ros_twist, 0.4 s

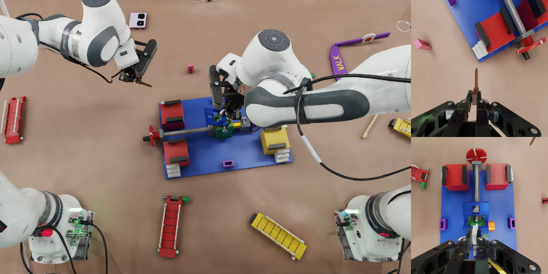R 314 -43 191, -2 24 -97, 99 15 2, 10. L 460 271 157, 0 -4 -100, -93 36 -1, 9. Camera -94 15 1027, 35 1 -94, 1 -100 -1

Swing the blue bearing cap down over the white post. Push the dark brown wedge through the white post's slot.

right_twist: {linear: {x: 0.000, y: -0.001, z: 0.001}, angular: {x: 0.00, y: 0.00, z: 0.00}}
right_gripper: {position: 0.000}
left_twist: {linear: {x: 0.012, y: -0.020, z: 0.029}, angular: {x: 0.01, y: -0.01, z: -0.68}}
left_gripper: {position: 0.000}
